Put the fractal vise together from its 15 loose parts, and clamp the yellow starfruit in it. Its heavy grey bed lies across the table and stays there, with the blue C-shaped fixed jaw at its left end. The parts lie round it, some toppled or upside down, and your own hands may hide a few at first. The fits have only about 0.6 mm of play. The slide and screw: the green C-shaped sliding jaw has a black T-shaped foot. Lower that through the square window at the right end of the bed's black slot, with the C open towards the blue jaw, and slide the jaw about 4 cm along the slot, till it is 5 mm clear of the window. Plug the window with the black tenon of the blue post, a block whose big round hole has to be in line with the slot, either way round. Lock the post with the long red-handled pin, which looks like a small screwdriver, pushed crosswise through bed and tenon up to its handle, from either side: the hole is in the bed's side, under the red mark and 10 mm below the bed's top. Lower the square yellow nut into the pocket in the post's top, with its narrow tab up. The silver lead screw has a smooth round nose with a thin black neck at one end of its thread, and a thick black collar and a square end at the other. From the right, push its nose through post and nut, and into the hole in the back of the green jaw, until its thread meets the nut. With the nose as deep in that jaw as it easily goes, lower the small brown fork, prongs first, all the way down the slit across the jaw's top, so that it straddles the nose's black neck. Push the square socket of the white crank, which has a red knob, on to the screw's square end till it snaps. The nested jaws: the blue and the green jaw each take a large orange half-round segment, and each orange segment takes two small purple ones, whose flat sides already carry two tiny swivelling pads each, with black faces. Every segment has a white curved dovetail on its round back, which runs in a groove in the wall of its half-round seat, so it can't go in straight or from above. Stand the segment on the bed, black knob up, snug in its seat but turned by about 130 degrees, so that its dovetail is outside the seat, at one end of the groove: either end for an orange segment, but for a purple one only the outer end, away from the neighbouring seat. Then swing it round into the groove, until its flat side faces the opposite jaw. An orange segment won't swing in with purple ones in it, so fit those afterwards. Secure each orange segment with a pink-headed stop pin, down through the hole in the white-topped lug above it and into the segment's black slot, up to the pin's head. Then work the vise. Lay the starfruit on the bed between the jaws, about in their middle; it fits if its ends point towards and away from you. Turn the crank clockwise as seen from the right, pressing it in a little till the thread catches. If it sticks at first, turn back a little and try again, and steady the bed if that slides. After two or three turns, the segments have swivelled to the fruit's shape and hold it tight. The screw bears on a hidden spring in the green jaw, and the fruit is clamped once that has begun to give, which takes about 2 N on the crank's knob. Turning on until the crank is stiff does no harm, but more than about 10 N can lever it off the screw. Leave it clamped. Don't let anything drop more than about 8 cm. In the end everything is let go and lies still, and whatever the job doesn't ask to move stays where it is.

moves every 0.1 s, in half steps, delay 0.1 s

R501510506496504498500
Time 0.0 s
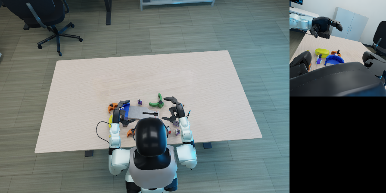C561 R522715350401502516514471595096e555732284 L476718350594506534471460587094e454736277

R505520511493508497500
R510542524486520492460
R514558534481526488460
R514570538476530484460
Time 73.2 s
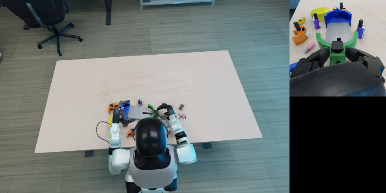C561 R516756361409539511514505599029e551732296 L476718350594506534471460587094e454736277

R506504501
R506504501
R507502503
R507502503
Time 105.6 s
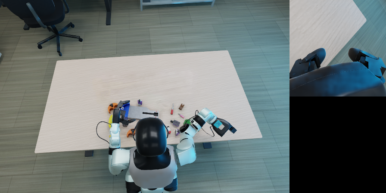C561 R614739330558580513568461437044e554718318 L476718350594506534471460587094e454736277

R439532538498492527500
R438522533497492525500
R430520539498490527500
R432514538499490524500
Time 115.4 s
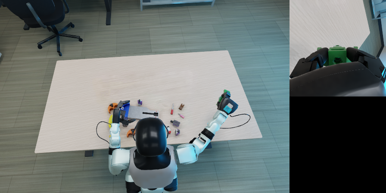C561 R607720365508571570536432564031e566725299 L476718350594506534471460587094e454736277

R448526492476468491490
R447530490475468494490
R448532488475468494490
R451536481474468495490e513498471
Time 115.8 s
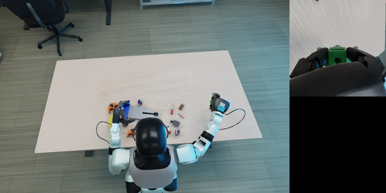C561 R597729364498583556519446582031e567725295 L476718350594506534471460587094e454736277

R452536476474468495490
R454534472475472497490
R454532472477474498490
R458532467477474498490
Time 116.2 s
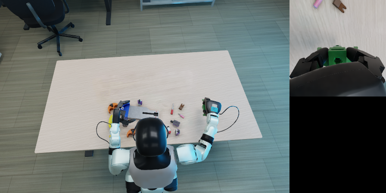C561 R588738360490592537501463593031e568726290 L476718350594506534471460587094e454736277

R458536462475474501490
R473520472484482501490
R477518470485484502490
R476520465484484501490
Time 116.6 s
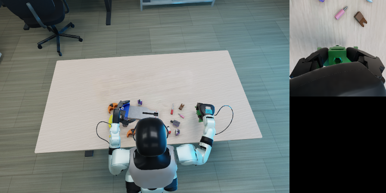C561 R581746354486597519487479597031e568726287 L476718350594506534471460587094e454736277

R477516467485484502490
R482510471488486503490
R487506475489490502490
R491506477491492501490
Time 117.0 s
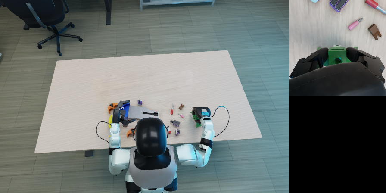C561 R576751348483598505477491597031e568726284 L476718350594506534471460587094e454736277

R496500482496494500490
R498498485498494501490
R501494490500498500490
R502494492500498500490
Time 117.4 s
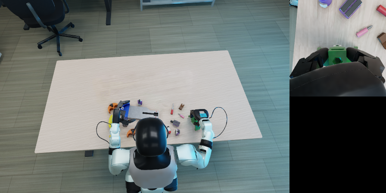C561 R573754345483599498471497596031e568726283 L476718350594506534471460587094e454736277

R502494492500500500490
R503496489498498501490
R501496490
R503494493501500502490
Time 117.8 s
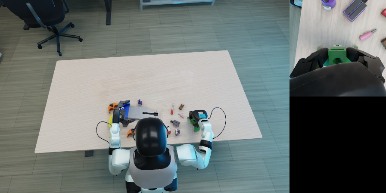C561 R572755343483598494468500595031e568726282 L476718350594506534471460587094e454736277

R508490497
R510486501
R510486501506504501490
R511486503506504501490
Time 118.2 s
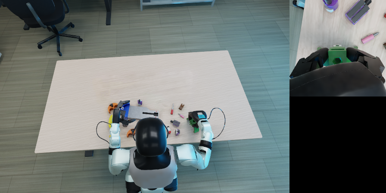C561 R571756342483598492467502595031e568726282 L476718350594506534471460587094e454736277

R511486503506504501490
R510488501
R507490500
R503494501
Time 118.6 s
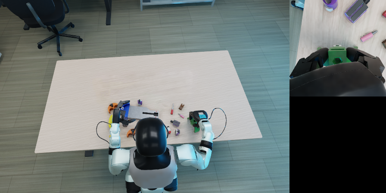C561 R572754342482598494469500595031e568726282 L476718350594506534471460587094e454736277

hold
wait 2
R500504500501500497490
R500506500
R500512500500502496490
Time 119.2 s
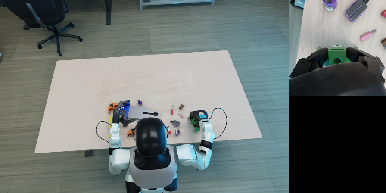C561 R573754343483598495469499595031e568726282 L476718350594506534471460587094e454736277

R499518498497504495490
R498520497497504495490
R499518498
R499518498
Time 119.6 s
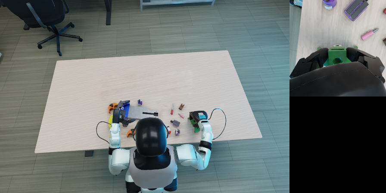C561 R573756342485599495471500596031e568726281 L476718350594506534471460587094e454736277

R497516499
R496514498
R497510499497500499515
R497506499499500498515
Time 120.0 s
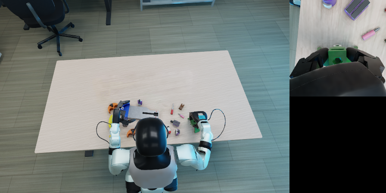C561 R573757342485599495471500596031e567727281 L476718350594506534471460587094e454736277

R497506499499500498513
R497506499499500498508
R499504498497500499506
R499502498498500501505
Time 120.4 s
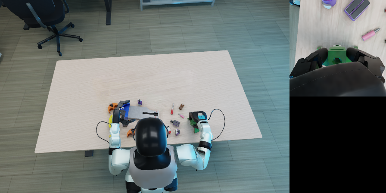C561 R572758342485599495471500596034e567727281 L476718350594506534471460587094e454736277

R499502498500500500505
R500502500500500500505
R500502500500500500505
hold
hold
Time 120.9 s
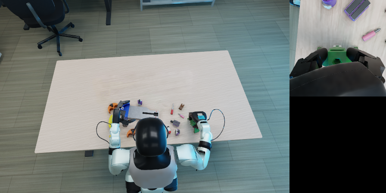C561 R572758342485599495471501596035e567727281 L476718350594506534471460587094e454736277

hold
R500494500
R503488501
R504472500
R507458503
R505458504
R505468504
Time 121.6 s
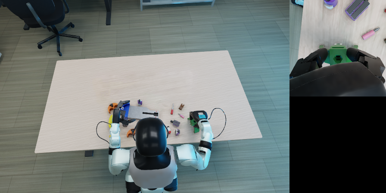C561 R573754342486599494471502596036e568726281 L476718350594506534471460587094e454736277

R502482503
R502488503
R501492502
R501494502
